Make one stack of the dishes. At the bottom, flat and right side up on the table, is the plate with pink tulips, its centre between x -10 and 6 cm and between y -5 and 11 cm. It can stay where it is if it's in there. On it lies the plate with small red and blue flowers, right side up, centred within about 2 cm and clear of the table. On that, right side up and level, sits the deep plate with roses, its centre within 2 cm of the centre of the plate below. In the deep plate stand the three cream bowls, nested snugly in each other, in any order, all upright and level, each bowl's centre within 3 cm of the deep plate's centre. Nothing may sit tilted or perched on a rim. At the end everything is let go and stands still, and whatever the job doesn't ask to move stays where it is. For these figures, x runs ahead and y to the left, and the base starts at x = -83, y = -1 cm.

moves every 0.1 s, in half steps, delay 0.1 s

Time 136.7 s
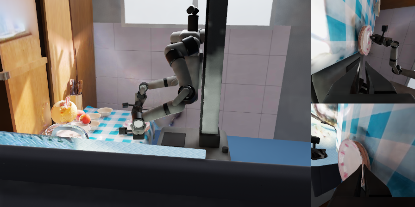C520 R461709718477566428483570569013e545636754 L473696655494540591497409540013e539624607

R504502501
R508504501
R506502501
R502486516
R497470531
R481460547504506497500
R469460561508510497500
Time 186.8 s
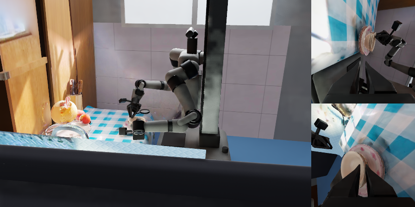C520 R458700707483567428450558565014e540656772 L473696654494541591497409541013e547657607

hold
hold
R493482509
R486464516
R486444543
R491430560
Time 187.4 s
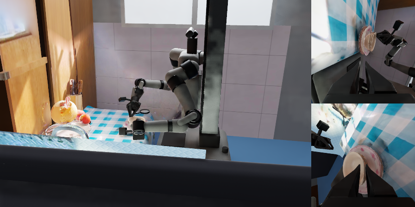C520 R456692712483566427450558565014e540653775 L473696654494541591497409541013e547657607

R504444568
R517466558e514452553
R521482545e516452550
R514486542
R506488527
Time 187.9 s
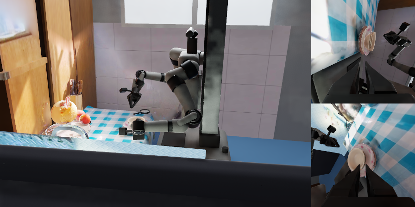C520 R459685723483567428450557565014e541646783 L473696654494541591497409541013e547657607

R505488519
R509490517e507470523
R509490517e508466525
R506494523
R505494518
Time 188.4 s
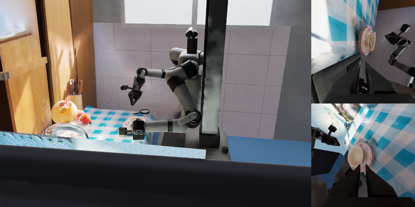C520 R460683728483567428450557565014e543641788 L473696654494541591497409541013e547657607

R506494515
R504490514
R506496511e504474516
R507500505e504480512
R505500505
